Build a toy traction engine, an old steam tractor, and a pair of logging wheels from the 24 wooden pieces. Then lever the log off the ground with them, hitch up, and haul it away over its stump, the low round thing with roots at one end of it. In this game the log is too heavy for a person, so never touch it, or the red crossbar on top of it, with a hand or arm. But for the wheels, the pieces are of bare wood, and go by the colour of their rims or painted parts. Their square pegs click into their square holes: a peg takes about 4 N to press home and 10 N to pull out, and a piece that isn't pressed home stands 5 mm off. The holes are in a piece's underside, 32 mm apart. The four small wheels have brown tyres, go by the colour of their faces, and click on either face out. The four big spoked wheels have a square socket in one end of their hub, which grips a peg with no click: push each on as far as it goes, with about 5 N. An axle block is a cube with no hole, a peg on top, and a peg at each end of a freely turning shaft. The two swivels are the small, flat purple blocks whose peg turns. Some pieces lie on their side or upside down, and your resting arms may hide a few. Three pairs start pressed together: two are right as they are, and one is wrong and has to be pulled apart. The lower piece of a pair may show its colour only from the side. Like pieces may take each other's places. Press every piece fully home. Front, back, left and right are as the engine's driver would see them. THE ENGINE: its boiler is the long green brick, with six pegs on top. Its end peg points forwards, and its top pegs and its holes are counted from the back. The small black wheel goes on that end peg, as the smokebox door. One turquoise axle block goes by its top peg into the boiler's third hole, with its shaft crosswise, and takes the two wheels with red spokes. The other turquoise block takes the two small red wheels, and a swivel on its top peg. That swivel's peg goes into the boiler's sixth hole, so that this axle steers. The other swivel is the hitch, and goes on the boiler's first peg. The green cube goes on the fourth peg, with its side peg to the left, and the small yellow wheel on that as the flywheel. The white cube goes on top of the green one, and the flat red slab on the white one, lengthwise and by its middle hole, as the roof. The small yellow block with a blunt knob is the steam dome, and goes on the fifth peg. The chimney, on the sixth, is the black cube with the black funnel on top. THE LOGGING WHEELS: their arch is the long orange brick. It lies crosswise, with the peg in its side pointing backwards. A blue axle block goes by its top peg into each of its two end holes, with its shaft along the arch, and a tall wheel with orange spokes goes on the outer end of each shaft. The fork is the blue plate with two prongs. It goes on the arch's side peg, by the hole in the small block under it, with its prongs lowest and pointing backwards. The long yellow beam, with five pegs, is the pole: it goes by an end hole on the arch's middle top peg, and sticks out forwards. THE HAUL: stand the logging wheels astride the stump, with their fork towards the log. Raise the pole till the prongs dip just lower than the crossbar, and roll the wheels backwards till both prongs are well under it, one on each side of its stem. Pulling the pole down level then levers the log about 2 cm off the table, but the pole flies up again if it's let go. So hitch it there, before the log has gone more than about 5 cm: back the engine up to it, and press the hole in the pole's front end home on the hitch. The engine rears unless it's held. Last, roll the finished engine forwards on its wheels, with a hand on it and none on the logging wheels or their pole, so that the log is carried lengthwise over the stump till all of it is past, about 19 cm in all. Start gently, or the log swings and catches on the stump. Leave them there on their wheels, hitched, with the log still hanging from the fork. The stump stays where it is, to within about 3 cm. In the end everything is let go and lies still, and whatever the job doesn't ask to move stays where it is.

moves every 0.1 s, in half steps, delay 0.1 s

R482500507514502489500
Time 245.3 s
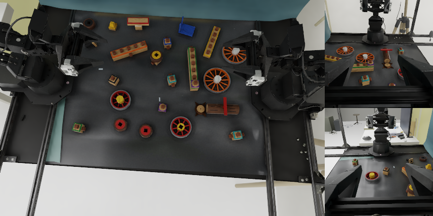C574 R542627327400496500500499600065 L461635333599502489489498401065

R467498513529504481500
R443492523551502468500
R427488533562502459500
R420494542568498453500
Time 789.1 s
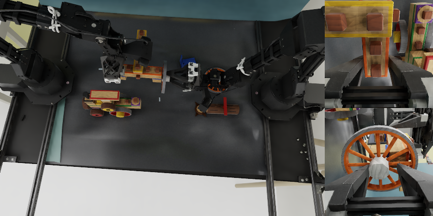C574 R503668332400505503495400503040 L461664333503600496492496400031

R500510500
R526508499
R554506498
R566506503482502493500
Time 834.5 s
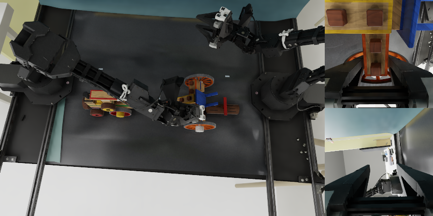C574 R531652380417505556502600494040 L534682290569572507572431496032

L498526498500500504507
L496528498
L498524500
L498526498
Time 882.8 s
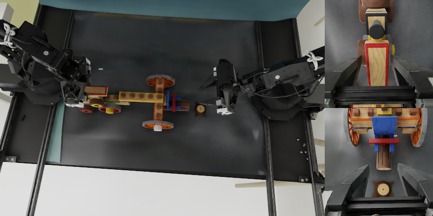C574 R533666310425565493496507600042 L443663313500600506506495600042

L502434498
L500456498
L502476500
L502488500
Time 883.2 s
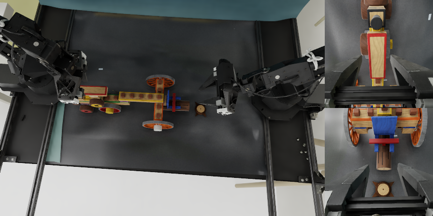C574 R533666310425565493496507600042 L443656313500600506506494600042

L502492500
L502494498
L502494498
L502494500
hold
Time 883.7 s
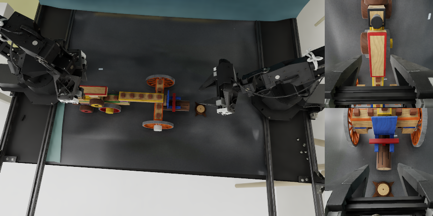C574 R533666310425565493496507600042 L443655313500600505506495600042

hold
hold
hold
hold
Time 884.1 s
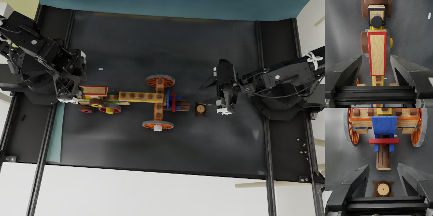C574 R533666310425565493496507600042 L443655313501600505506495600042

hold
hold
hold
hold
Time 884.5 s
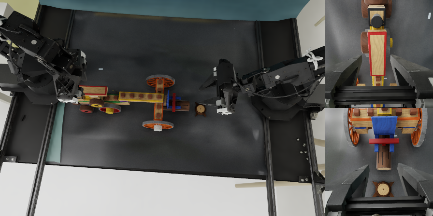C574 R533666310425565493496507600042 L443655313501600505506495600042

hold
hold
hold
hold
